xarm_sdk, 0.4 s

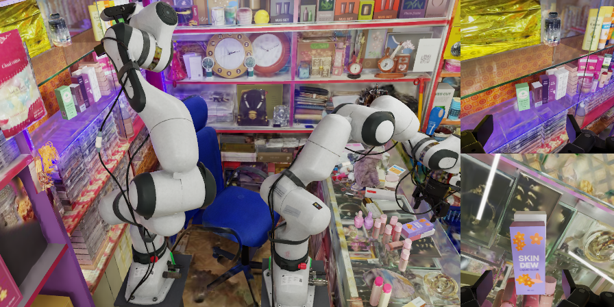R 298 -798 103, -9 18 -98, -90 -43 0, 84. L 270 367 802, 51 76 -40, 83 -56 0, 89. Camera -889 -178 1111, 85 11 -52, 10 -99 -5
right.set_servo_cartesian([297.9, -798.1, 103.1, 179.7, 11.8, -64.8])
right.set_gripper_position(800)
left.set_servo_cartesian([270.4, 366.9, 801.9, -179.5, -66.4, 55.7])
left.set_gripper_position(848)

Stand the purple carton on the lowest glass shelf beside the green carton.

right.set_servo_cartesian([296.6, -793.0, 106.2, 179.9, 11.9, -64.9])
right.set_gripper_position(797)
left.set_servo_cartesian([270.4, 367.1, 802.0, -179.4, -66.3, 55.6])
